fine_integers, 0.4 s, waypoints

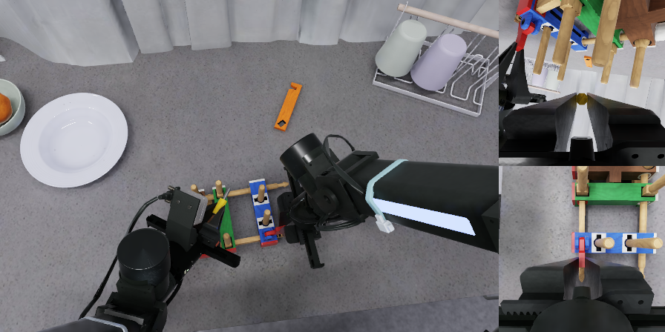R 287 -101 86, 4 32 -95, 100 -10 0, 7. L 337 4 133, 58 -69 -44, 67 71 -21, 12. Camera 157 6 756, 36 -11 -92, -29 -96 1
28687,-10138,8592,-21513,-19539,-3562,738,33708,436,13340,6482,19913,-6868,1218

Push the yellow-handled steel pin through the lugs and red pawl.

28703,-10130,8600,-21514,-19542,-3576,0,27435,-2424,11891,3887,20821,-7329,0
